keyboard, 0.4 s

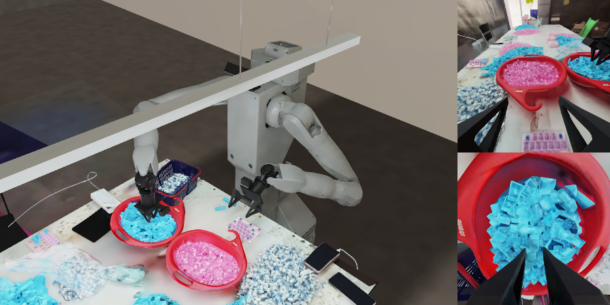R -329 1227 1303, 0 100 0, -59 0 -81, 29. L 41 1156 1274, -62 36 -70, -74 3 67, 89. Base. Head 0 55. Camera 1344, 0 56 83, 100 0 0

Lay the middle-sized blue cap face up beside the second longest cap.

R> d1 f4
